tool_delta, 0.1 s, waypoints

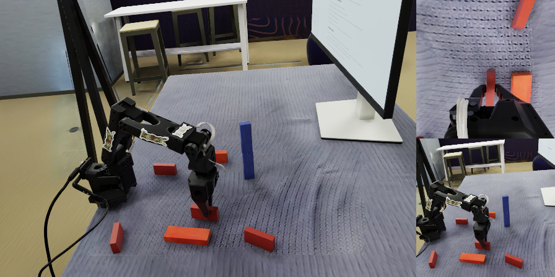R -53 453 510, 0 100 0, -28 0 -96, 12. Camera 483, -6 50 87, 99 12 0

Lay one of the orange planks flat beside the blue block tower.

R501501506500500501514
